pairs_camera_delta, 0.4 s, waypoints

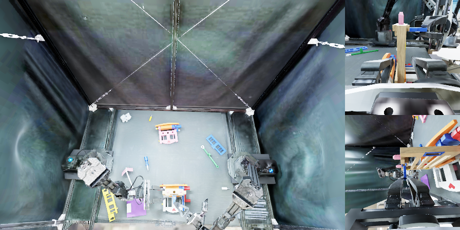R 16 458 949, -72 -62 32, -2 48 88, 7. L -47 439 1020, 100 -1 2, 2 87 -48, 36. Camera 1215, 2 -47 -88

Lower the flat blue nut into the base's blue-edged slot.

R: rotation rx=-0.1 ry=+0.0 rz=+0.0 grip=-7 | L: position x=-1 y=+0 z=+0 rotation rx=+0.0 ry=+0.1 rz=+0.0 grip=-36
